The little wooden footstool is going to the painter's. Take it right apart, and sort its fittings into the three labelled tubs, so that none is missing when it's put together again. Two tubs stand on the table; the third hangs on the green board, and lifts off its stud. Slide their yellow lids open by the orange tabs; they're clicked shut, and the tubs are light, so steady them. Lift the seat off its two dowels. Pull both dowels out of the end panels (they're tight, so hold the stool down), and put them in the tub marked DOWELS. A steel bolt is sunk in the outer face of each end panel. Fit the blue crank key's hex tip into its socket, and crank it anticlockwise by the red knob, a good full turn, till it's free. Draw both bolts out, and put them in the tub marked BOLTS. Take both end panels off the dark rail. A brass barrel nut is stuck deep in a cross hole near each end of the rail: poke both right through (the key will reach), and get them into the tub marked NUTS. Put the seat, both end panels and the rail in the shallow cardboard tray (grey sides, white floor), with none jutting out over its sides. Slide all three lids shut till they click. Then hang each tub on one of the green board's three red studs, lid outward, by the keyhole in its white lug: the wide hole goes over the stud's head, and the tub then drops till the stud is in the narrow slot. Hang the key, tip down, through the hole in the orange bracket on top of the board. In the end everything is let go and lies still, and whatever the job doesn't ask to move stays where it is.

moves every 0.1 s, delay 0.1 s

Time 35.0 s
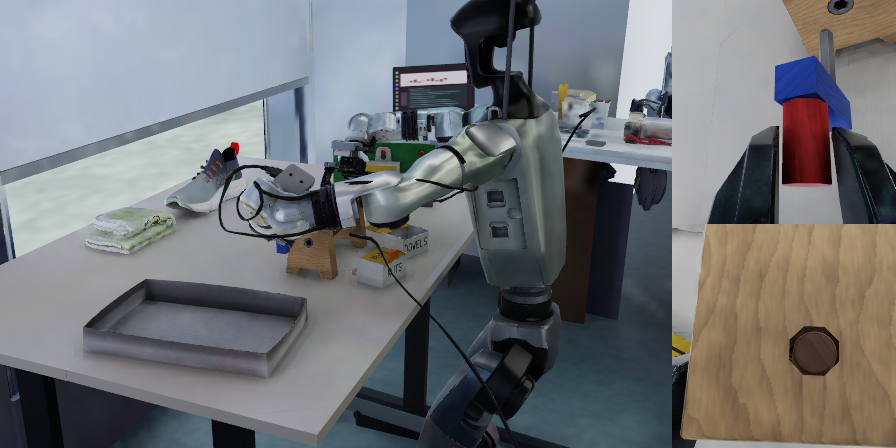C519 R505619611481575437404500529073e559580630 L475608548501559581581547465017e518580504

R501504504
R501504504
R501504505
R501504505
R501504505
R501504505
R501504505
R501504505
R501504505
R501504505
R501504504
R501504504
R501504504
R501504504 Le503513501
R501504504 Le503527505
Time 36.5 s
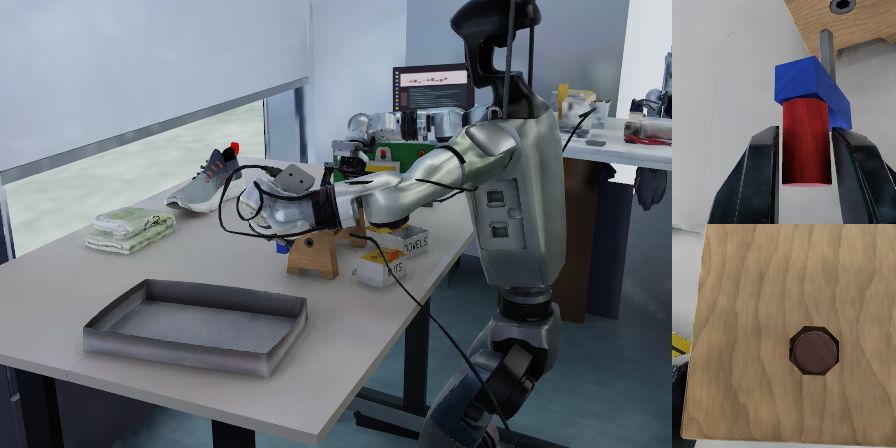C519 R505619611481575436404500528073e559580630 L475608548501559581581547465017e518580504

R501504504 Le503531510
R501504505 L496495497499498502490
R501504505 L500503495498498499490
R501504505 L505512498497500496490
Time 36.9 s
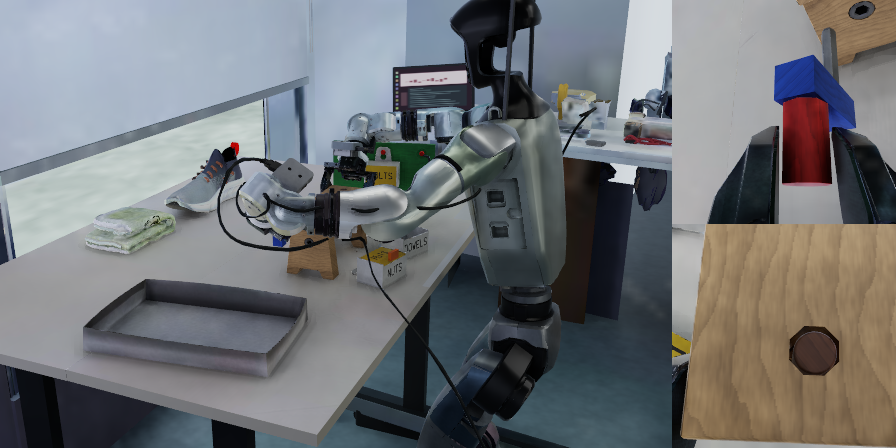C519 R505619611481575436404500528073e559580630 L473605548498557582579551467017e518587506

R501504504 L506513499498501495490
R501504504 L504510499498501496490
R501504504 L502506499
R501504504 L501503500
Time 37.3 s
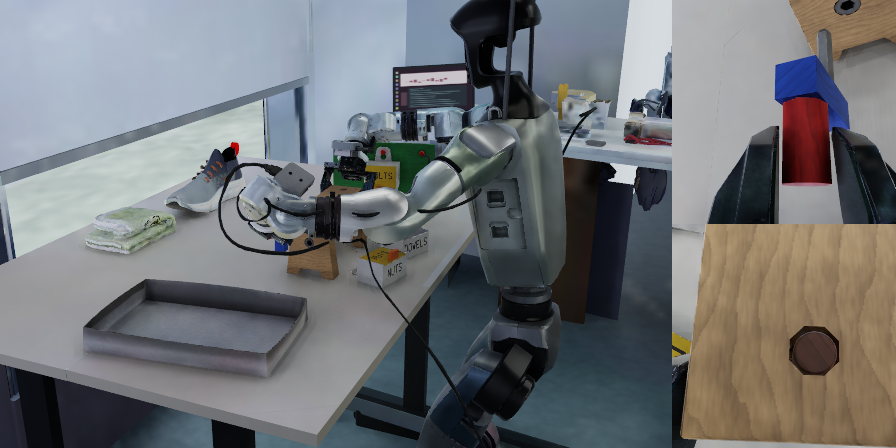C519 R505619611481575436404500528073e559580630 L475608548500558581581548465017e518588507

R501504504
R501504505
R501504505
R501504505
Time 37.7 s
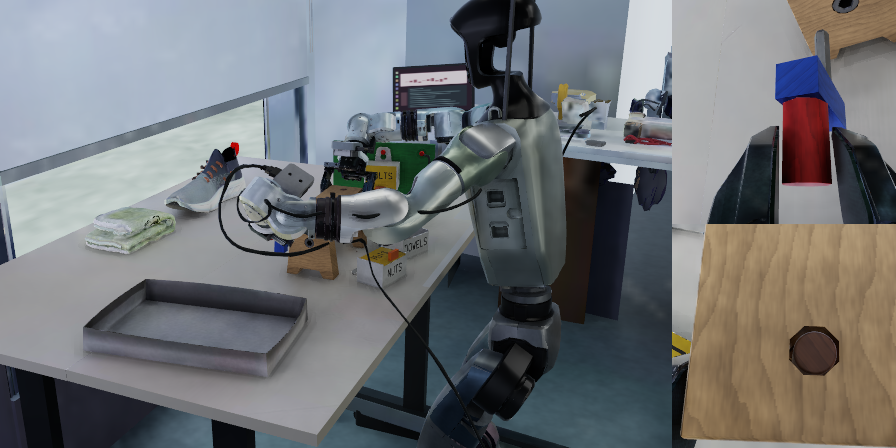C519 R505619611481575436404500528073e559580630 L475608548501559581581547465017e519588506

R501504504
R501504504
R501504504
R501504505
R501504505
R501504505
R501504505
R501504505 L507507503500498501490
R501504505 L513512505501496502490
R501504505 L515511507501496503490
R501504505 L509501509502497505490
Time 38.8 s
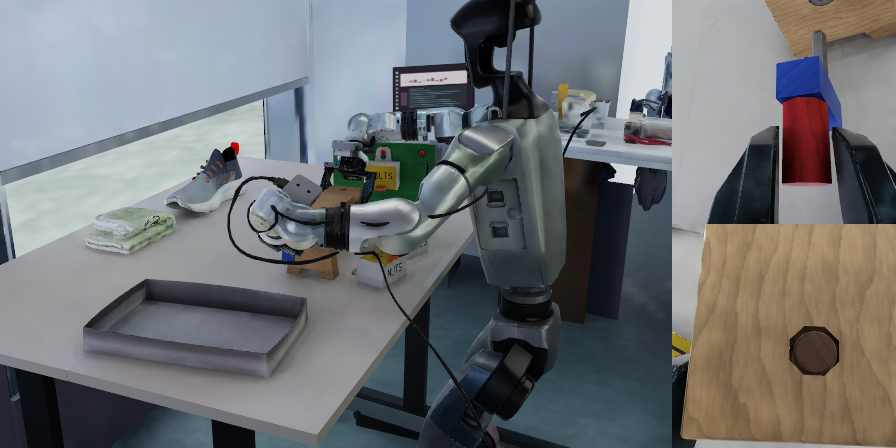C519 R505619611481575436404500528073e559580630 L478613548500560580583545466017e522591503

R501504504 L506500507502497505490e512495486
R501504504 L505501504501497504490e510494488
R501504504 L506501504502498502490
R501504505 L505500506502498501490
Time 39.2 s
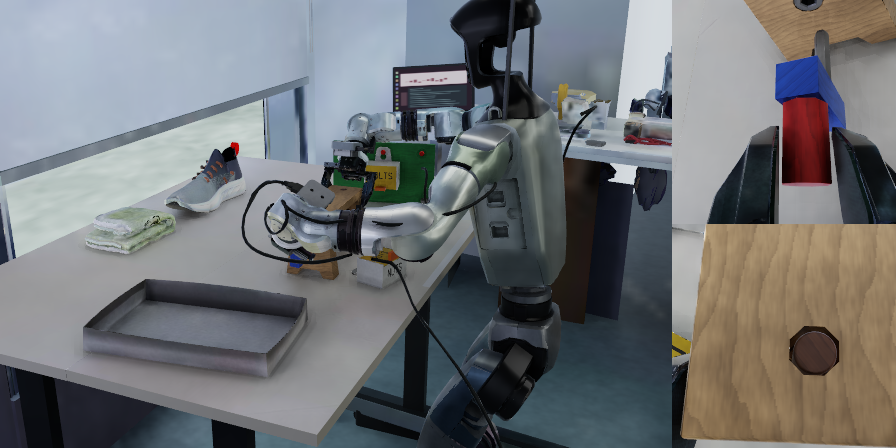C519 R505619611481575436404500528073e559580630 L481615550494560580582549469017e527590498

R501504505 L502499505
R501504504 L500498506
R501504504 L499497505
R501504504 L499499502
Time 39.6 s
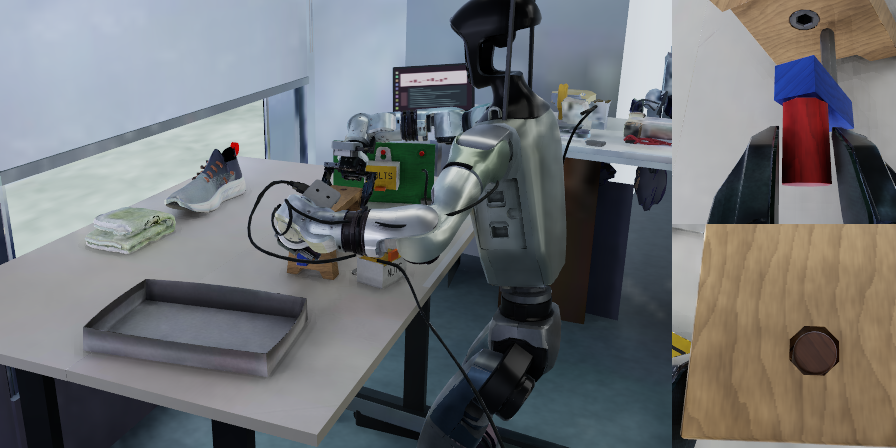C519 R505619611481575436404500528073e559580630 L483616553494558581582550471017e529591497

R501504505
R501504505 L498499498
R501504504 L498499498
R501504504 L498499498
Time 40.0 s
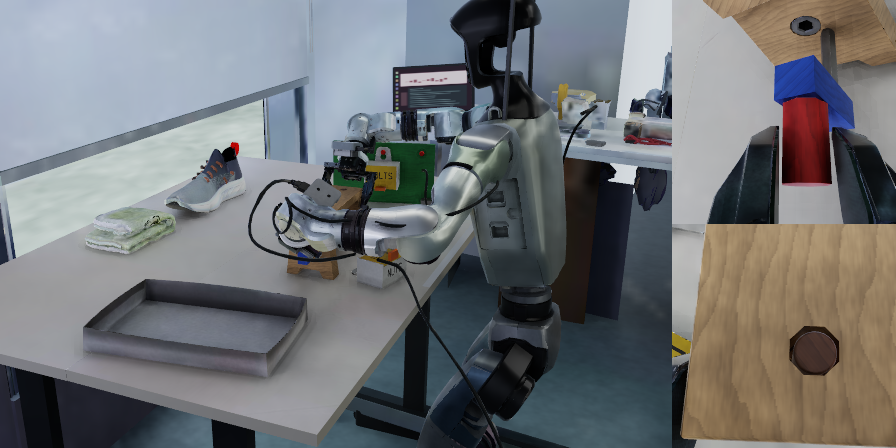C519 R505619611481575436404500528073e559580630 L484616554493558581582550471017e529591497

R501504504 L498499498
R501504505 L498499498
R501504505
R501504505
